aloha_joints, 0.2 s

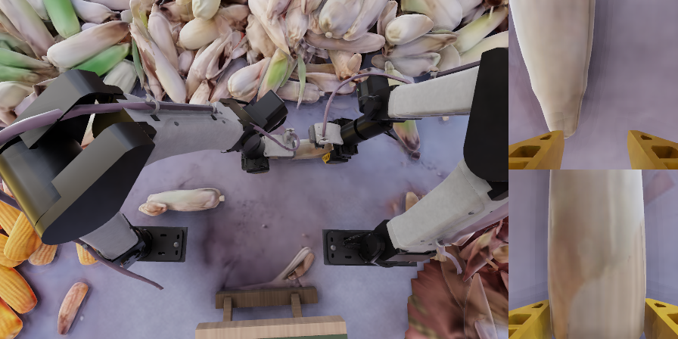R joints 0 114 48 -27 -25 -96, 270 -199 36, -5 42 -91, 100 9 -1, 56. L joints -47 114 60 -27 9 37, 229 -14 62, 1 -23 -97, -100 -9 2, 41. Camera 54 -5 660, 23 2 -97, 2 -100 -1
[-0.827, 1.986, 1.055, -0.463, 0.162, 0.638, 0.43, -0.006, 1.982, 0.834, -0.478, -0.429, -1.676, 0.59]

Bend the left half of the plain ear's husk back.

[-0.835, 2.006, 1.054, -0.429, 0.158, 0.618, 0.42, -0.006, 1.982, 0.834, -0.478, -0.429, -1.676, 0.57]
